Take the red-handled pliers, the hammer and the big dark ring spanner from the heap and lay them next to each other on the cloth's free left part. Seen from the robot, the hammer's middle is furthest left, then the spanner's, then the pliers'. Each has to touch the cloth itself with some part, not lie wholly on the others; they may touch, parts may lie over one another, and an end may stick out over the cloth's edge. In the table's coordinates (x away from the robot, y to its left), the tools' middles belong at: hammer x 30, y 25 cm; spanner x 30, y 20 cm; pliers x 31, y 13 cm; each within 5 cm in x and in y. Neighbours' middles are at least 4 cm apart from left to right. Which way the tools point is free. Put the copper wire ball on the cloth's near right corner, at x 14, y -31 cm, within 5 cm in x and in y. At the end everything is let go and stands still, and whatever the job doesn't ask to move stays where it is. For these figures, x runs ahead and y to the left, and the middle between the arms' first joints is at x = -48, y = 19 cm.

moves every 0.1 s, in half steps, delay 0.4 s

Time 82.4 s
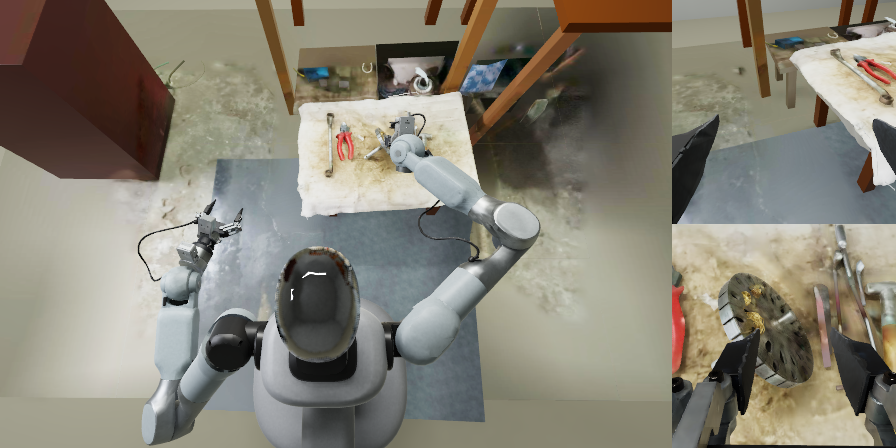C571 R555778427505576565600500493046e608705310 L412763360529527592595501470093e388761202

R574530492502506500500
R566532494502506502500
R546524496
R536520496
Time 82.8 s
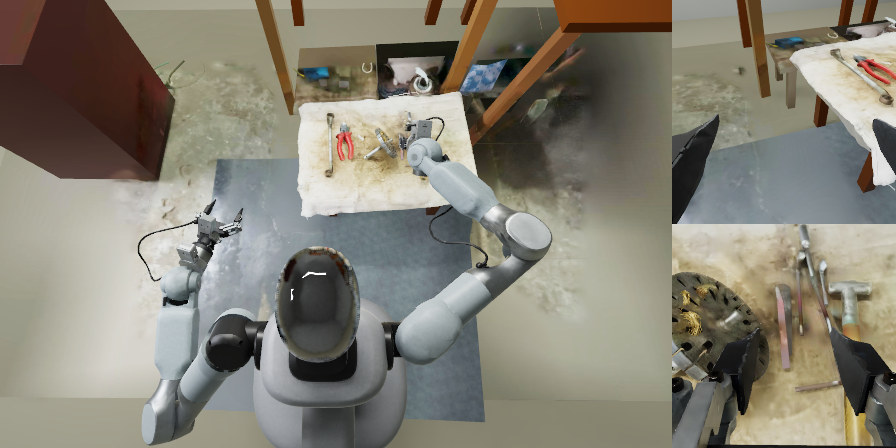C571 R568781427506575566600500491046e613706303 L412763360529527592595501470093e388761202

R530518498
R526516496
R524516497502504500500
R520514500
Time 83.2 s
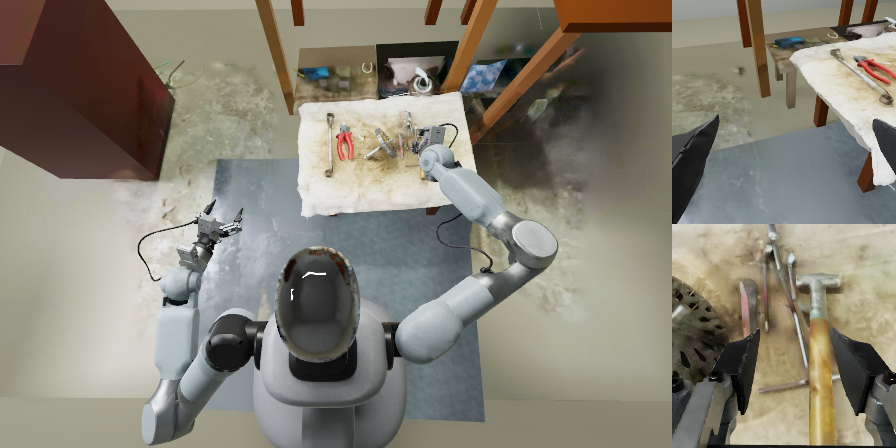C571 R578785426507574567599500489046e617708299 L412763360529527592595501470093e388761202

R522518495
R518514498
R520514498
R518514498
